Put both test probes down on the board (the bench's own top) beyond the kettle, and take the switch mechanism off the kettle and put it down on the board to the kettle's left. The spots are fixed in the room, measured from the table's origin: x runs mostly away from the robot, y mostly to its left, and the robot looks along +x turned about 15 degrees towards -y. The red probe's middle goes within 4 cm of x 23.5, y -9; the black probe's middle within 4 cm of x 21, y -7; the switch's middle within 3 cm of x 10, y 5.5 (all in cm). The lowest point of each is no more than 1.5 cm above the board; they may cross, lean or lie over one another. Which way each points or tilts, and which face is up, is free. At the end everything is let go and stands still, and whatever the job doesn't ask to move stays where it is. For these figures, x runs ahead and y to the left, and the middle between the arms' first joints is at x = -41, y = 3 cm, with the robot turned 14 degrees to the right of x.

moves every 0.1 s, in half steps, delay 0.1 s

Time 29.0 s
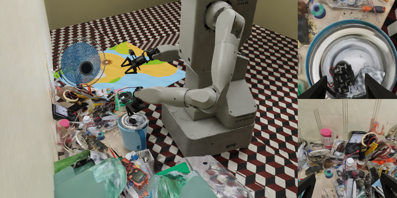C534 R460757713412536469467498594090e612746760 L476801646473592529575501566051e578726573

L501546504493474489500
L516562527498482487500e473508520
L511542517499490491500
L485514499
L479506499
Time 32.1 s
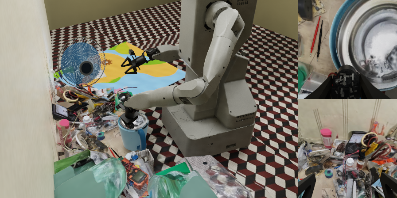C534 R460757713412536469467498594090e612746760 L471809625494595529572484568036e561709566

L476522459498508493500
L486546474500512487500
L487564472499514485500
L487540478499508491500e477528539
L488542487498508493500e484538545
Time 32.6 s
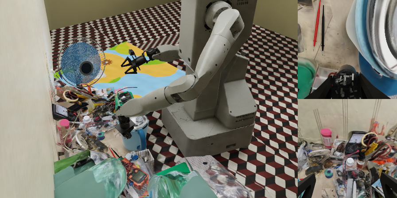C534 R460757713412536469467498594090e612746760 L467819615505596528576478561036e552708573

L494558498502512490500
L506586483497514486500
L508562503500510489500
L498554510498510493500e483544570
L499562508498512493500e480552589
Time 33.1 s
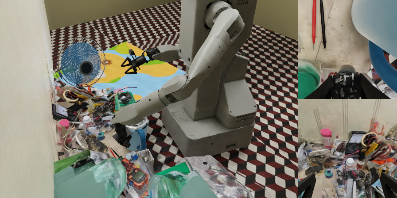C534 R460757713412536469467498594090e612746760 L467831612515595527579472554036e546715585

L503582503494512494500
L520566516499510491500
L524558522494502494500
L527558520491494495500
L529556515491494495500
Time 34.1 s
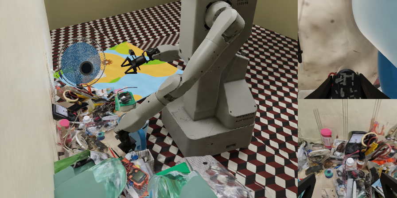C534 R460757713412536469467498594090e612746760 L475855617523596518574471561036e543730613

L528526506497492497500
L520520503497492497500
L511512506499494497500
L503510510499496502500
L502512507499496504500
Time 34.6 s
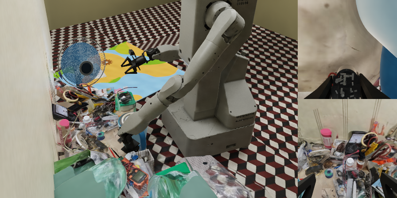C534 R460757713412536469467498594090e612746760 L479859616523596516569472566036e545732616

L507516505499496502500
L509516503499496502500
L504510499
L502506505
L503506503
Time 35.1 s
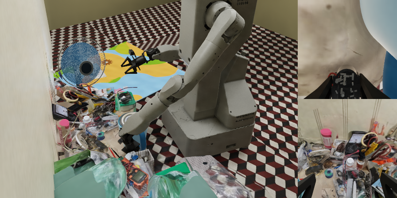C534 R460757713412536469467498594090e612746760 L480861616522596516568473568036e545733617

L504506501
L503506503
L503506503
L503504503
L503504503
L504506499
L504506501
L504506499
L503504503
L501504503
L504506501
L503504503
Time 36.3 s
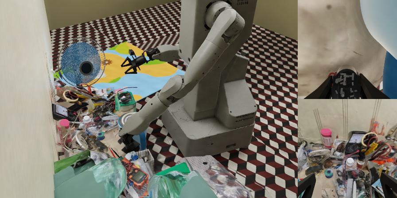C534 R460757713412536469467498594090e612746760 L480861616522596517568473568036e545733617

L501504503
L503504499
L502504501499500502514
L501504503499500502513
L507502505501500498508
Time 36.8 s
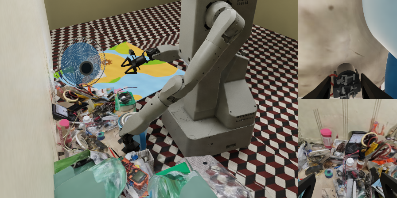C534 R460757713412536469467498594090e612746760 L480862616520597516568474568044e546733617

hold
L494496498
L497498497
L491486497503502499500
L480472501504504499500
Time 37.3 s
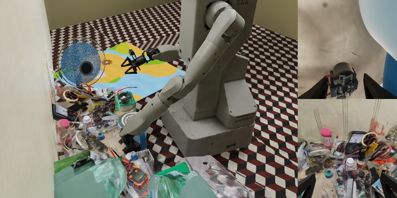C534 R460757713412536469467498594090e612746760 L482862617522596517568472568048e546733616

L469462493506508502500
L461456490506510502500
L458450480503514503500
L454446475502520505500
L452432474506518506500
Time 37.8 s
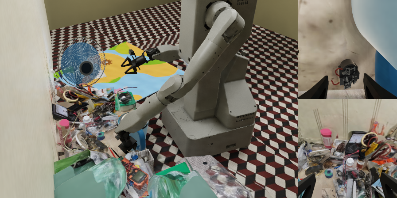C534 R460757713412536469467498594090e612746760 L475853617523595520574470560048e544730611

L451422471506514506500
L467422469504502508500
L480436473502494507500
L491432478504488508500
L497448484504490506500
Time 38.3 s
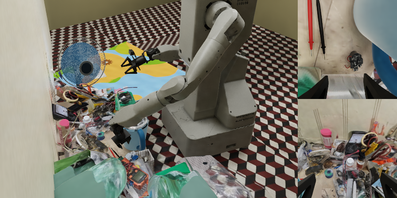C534 R460757713412536469467498594090e612746760 L466835613518596523578472556048e547722593

L503432486504482512500
L506416483501470515500
L508432501505480510500e563490433
L516470491501490504500e539496463
L514502486
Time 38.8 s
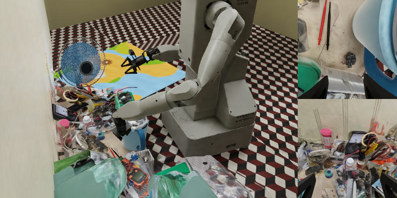C534 R460757713412536469467498594090e612746760 L465820613506596528572476565048e556719580

L510510495
L504504506
L500500506
hold
hold
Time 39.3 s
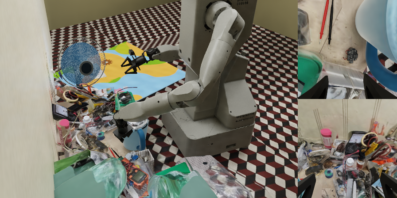C534 R460757713412536469467498594090e612746760 L467821610506596527571477566048e559719578

hold
hold
hold
hold
hold
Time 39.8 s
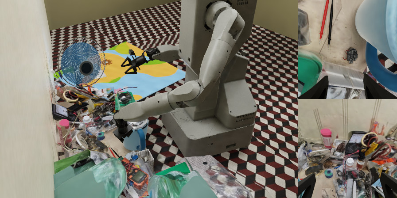C534 R460757713412536469467498594090e612746760 L467821610506596527571477567048e558719578

hold
hold
hold
hold
hold
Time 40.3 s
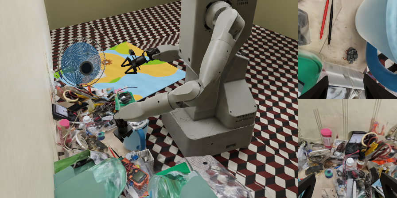C534 R460757713412536469467498594090e612746760 L467821610506596527571477567048e558719578

hold
hold
hold
hold
hold
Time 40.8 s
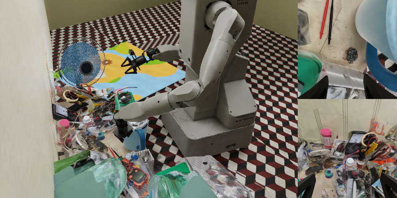C534 R460757713412536469467498594090e612746760 L467821610506596527571477567048e558719578

done
